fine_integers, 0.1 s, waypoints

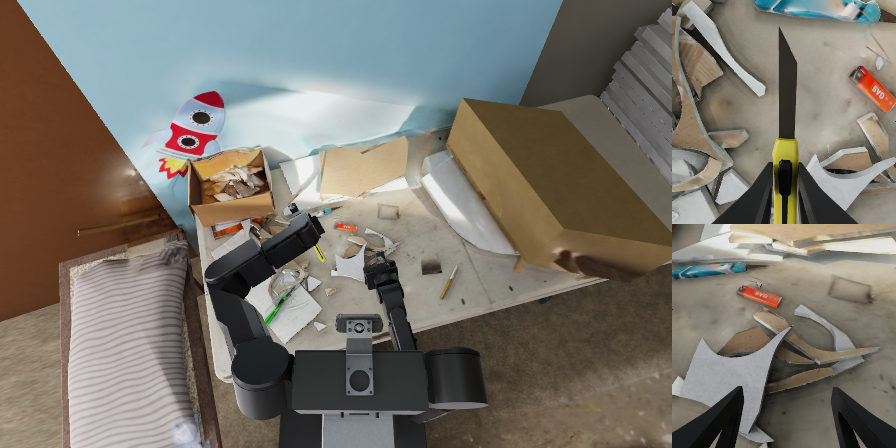R 415 -71 108, 82 20 -53, 25 -97 2, 60. L 497 146 130, 21 -8 -97, 48 -86 18, 16. Camera -110 25 1355, 47 3 -88, 2 -100 -2
41523,-7085,10801,-26346,-3458,-14623,6001,49703,14605,12957,28929,7650,2777,1590

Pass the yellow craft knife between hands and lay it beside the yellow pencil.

41239,-2632,12050,-25949,-4380,-14282,5471,51611,10725,13491,29931,6988,2920,132
